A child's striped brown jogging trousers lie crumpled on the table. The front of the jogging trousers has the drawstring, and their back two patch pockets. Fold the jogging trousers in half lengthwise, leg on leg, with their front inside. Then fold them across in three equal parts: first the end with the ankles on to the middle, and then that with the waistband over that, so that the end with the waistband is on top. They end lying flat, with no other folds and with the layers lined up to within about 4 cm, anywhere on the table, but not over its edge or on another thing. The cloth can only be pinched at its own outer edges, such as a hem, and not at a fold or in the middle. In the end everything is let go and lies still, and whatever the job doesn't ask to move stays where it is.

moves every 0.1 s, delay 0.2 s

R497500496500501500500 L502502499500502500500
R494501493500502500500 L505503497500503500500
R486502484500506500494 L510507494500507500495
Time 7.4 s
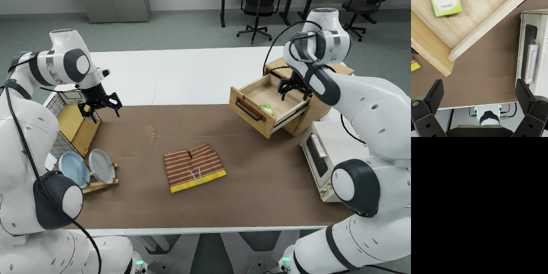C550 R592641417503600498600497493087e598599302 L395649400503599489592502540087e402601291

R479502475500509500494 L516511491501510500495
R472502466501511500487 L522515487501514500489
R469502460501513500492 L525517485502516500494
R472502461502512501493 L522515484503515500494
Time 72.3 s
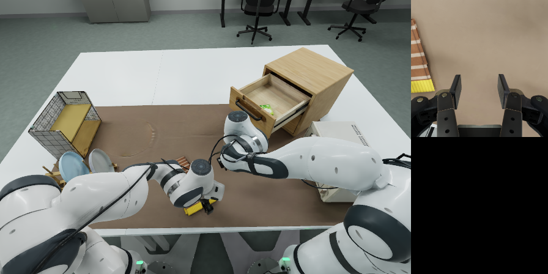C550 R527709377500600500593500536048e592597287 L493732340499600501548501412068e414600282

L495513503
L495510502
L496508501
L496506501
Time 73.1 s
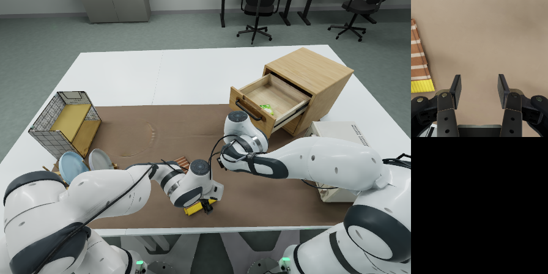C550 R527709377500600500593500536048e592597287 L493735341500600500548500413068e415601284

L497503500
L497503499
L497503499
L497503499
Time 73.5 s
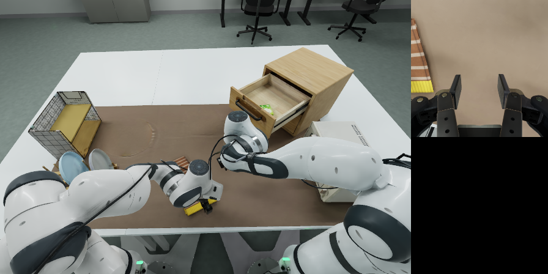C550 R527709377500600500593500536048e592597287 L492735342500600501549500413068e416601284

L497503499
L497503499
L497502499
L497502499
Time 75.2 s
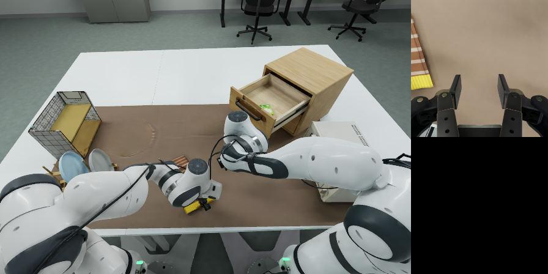C550 R527709377500600500593500536048e592597287 L491734342500600501549501413013e414600282

L501496498499500501487
L501496498
L502496498
L502496499
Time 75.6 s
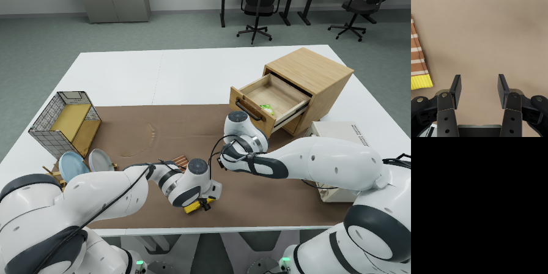C550 R527709377500600500593500536048e592597287 L491734342500600500549500413013e414600282

L503497500
L503497501
L504497501
L503497502
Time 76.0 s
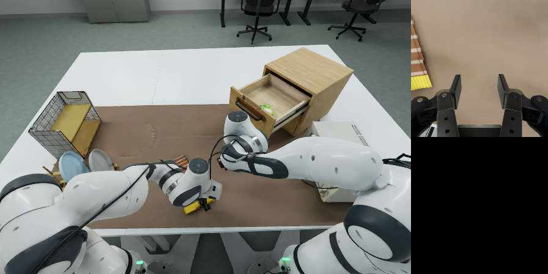C550 R527709377500600500593500536048e592597287 L491733341499600499548500413012e414600282

L503498502
L502498502
L501499501
hold
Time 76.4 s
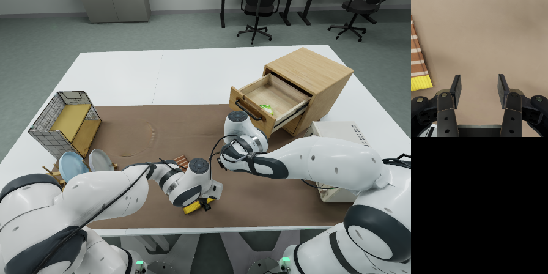C550 R527709377500600500593500536048e592597287 L491733341499600500548500412012e414600282

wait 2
L502494498499499499490
L503489496498499498490
L504476493495500497490
L504466490492501495490
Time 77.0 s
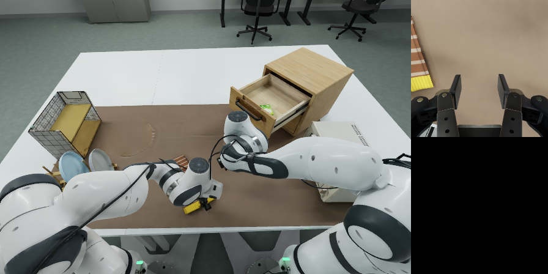C550 R527709377500600500593500536048e592597287 L492732341500600499550499413012e413600281

L504455489487502492490
L503449490484502490490
L501448496482502489490
L499450501481502488490
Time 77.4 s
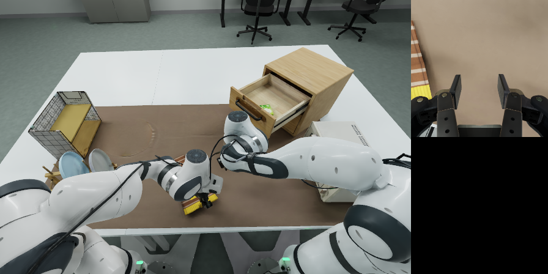C550 R527709377500600500593500536048e592597287 L494721338506599487550486415012e410600278

L495454509480502487490
L492459516479502487490
L487464526478502487490
L485468535478502487490
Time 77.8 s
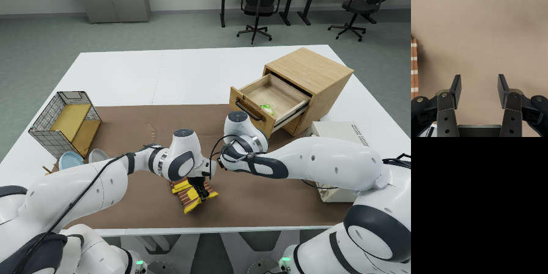C550 R527709377500600500593500536048e592597287 L492705338519593467547462420012e406600278

L484477542479502488490
L484484546480502489490
L488492540484502492490
L488497541484502492490
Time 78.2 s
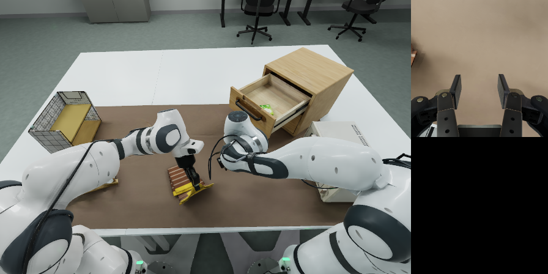C550 R527709377500600500593500536048e592597287 L486694347530580449540441430012e407600285

L487499542483502491490
L487501539485502492490
L484505543485501492490
L483509546485501491490
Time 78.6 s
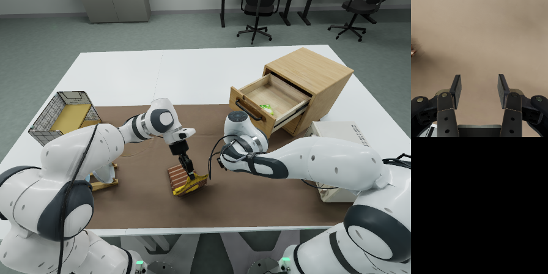C550 R527709377500600500593500536048e592597287 L481692357536569437534427441012e411602298

L484510543486501492490
L482515545486501492490
L481519546487501492490
L482521544488501493490
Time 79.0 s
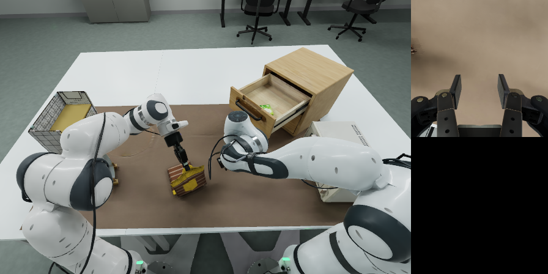C550 R527709377500600500593500536048e592597287 L476692367541556428529417452012e414608313

L481526545490501494490
L481529544492501495490
L482530543493501495490
L482534541495501496490
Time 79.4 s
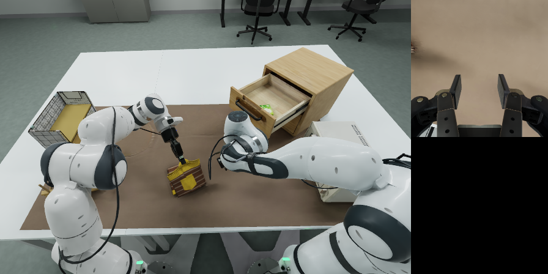C550 R527709377500600500593500536048e592597287 L470698378544546423524411460012e416616327

L481537540496501497490
L482538538497501497490
L481540536498501498490
L481543535
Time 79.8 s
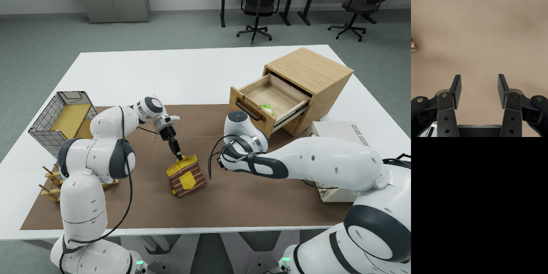C550 R527709377500600500593500536048e592597287 L466706388545542421522409464012e416626339

L484534527
L486529521
L488524516
L490519512500502499514
